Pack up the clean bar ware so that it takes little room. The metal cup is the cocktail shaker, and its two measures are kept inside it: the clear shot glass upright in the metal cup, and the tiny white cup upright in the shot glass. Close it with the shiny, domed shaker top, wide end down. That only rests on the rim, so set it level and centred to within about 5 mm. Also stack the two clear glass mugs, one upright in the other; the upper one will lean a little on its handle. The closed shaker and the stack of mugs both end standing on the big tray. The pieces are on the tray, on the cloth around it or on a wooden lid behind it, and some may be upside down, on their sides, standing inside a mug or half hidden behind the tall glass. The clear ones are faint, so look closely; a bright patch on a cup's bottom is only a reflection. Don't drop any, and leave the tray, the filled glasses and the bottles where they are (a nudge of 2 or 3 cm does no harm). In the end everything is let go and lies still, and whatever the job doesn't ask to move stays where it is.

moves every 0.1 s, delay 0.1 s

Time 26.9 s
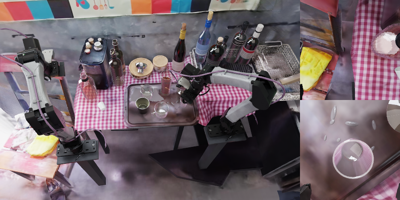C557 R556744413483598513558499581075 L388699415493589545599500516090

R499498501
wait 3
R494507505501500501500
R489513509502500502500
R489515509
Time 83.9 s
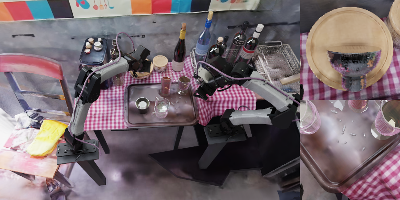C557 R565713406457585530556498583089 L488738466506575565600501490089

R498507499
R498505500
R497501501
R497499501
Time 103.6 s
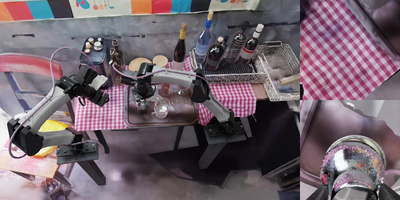C557 R494737405493599514587499550043 L443722399527587541583500444089

R500498504
R500498504
R500498504
R500498504
R501498504
R501498504
R501498504
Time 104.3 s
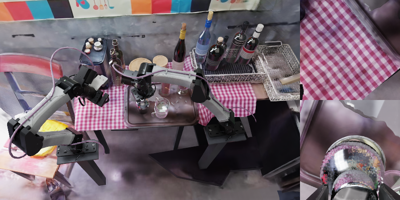C557 R494737405493599514586499551043 L443722399527587541583500444089

R500498503
R500498501
hold
hold
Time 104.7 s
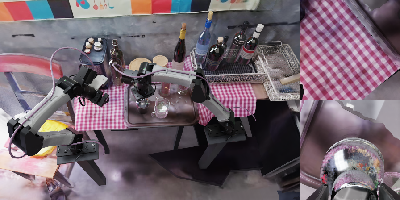C557 R494737406493599514586499551043 L443722399527587541583500444089

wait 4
R500498501
R500498503
R500498503
R500498502
R499498501
R499498500
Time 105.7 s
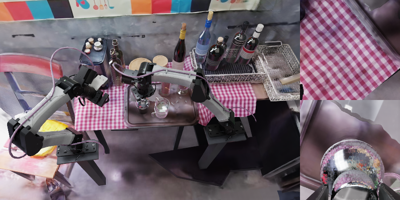C557 R494737407493599515586498551043 L443722399527587541583500444089

R499498500
R499498500
hold
hold
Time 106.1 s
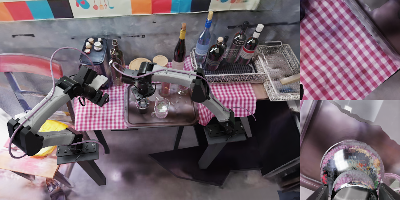C557 R494736407493598516586498550043 L443722399527587541583500444089

R499501498
R499501498
R499502498
R499502498
R500502498
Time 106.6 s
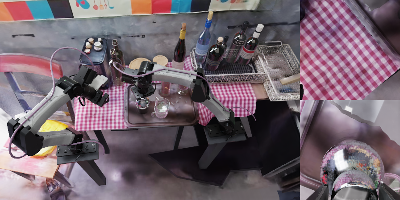C557 R494736407492598516586499551043 L443722399527587541583500444089

R500502498
R500502499
R500502500
hold
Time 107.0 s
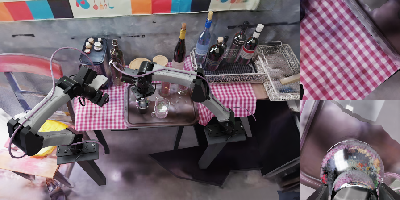C557 R494736407492599515586499551043 L443722399527587541583500444089

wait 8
R500503500
R500505499
R500505499
R500503499
R500501499500500500520
R500500499500500500520
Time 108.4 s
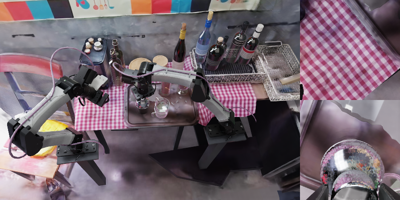C557 R494737407493599515586499551044 L443722399527587541583500444089

R500500499500500500518
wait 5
R500497500
R500493500
R500489500
R500485500501500501500
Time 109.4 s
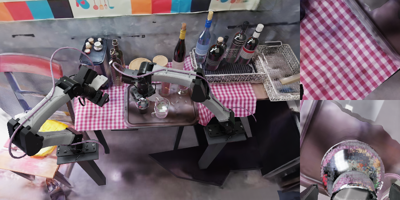C557 R494736407493599515586499551062 L443722399527587541583500444089

R502481500501500502500
R505480499501500502500
R518476496501501501500
R527470493500500501500
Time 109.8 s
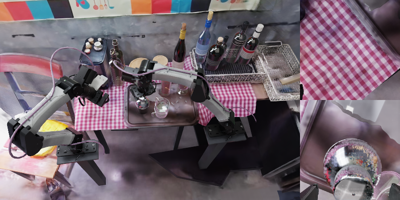C557 R494734407492599515586499551062 L443722399527587541583500444089

R534466492500501500500
R523469495
R520476495
R520485495
